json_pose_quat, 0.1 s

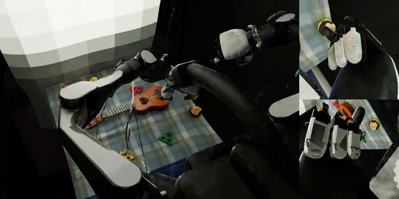R 414 -367 153, 1 0 -100, -45 -89 -1, 56, tips 40 115 72, 44 38 85, 26 79 3, 39 82 -12, 57 74 -22. L 400 -163 65, 1 10 -100, -33 -94 -9, 42, tips 23 -106 81, 23 -42 87, 19 -76 14, 35 -75 4, 52 -75 -7. Camera -245 248 857, 62 -29 -73, -42 -91 0
{"right": {"position": [0.414, -0.367, 0.153], "rotation": [0.002, -0.973, 0.229, -0.003], "gripper": 0.056, "thumb": [0.040, 0.115, 0.072], "index": [0.044, 0.038, 0.085], "middle": [0.026, 0.079, 0.003], "ring": [0.039, 0.082, -0.012], "little": [0.057, 0.074, -0.022]}, "left": {"position": [0.400, -0.163, 0.065], "rotation": [0.048, -0.985, 0.168, 0.005], "gripper": 0.042, "thumb": [0.023, -0.106, 0.081], "index": [0.023, -0.042, 0.087], "middle": [0.019, -0.076, 0.014], "ring": [0.035, -0.075, 0.004], "little": [0.052, -0.075, -0.007]}}

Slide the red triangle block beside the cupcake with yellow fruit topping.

{"right": {"rotation": [0.002, -0.973, 0.230, -0.003], "gripper": 0.061, "index": [0.044, 0.039, 0.085]}, "left": {"position": [0.426, -0.143, 0.069], "rotation": [0.063, -0.991, 0.115, -0.001], "gripper": 0.039}}
